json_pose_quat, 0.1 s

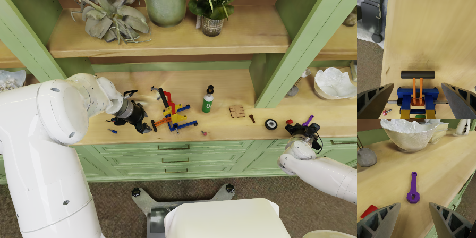R 448 -527 30, 59 -63 -50, -73 -68 0, 43. L 503 164 66, 13 -41 -90, 96 29 0, 68. Camera 85 53 809, 50 -2 -87, -5 -100 0
{"right": {"position": [0.448, -0.527, 0.030], "rotation": [0.199, 0.793, -0.346, 0.460], "gripper": 0.043}, "left": {"position": [0.503, 0.164, 0.066], "rotation": [0.179, 0.581, 0.783, -0.129], "gripper": 0.068}}

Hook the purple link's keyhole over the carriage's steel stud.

{"right": {"position": [0.450, -0.528, 0.030], "rotation": [0.198, 0.793, -0.346, 0.460], "gripper": 0.044}, "left": {"gripper": 0.066}}
